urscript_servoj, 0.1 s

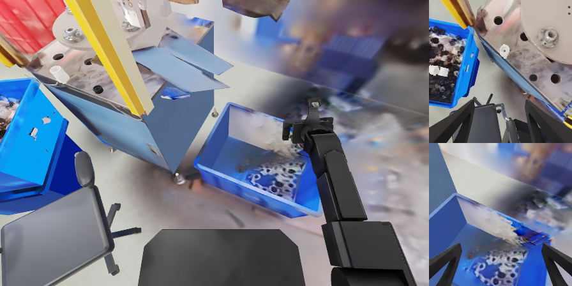R joints -5 8 0 -85 -1 1 34, 602 -268 566, 83 -7 -55, 0 -99 12, 99. L joints 49 -61 -25 86 54 27 -88, 606 520 885, 46 16 -87, 34 -94 0, 63. Torso joints 160. Base. Camera 218 23 1093, 50 0 -87, 0 -100 0
servoj([-0.0881, 0.1424, -0.0064, -1.4854, -0.0165, 0.0174, 0.5951]) # right
rq_move(2) # right
servoj([0.8534, -1.0561, -0.4439, 1.5086, 0.9456, 0.4709, -1.5400]) # left
rq_move(96) # left
set_torso([0.160])
set_base([0.000, 0.000, 0.0000])

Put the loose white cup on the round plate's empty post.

rq_move(97) # left
set_base([0.008, 0.005, -0.0168])
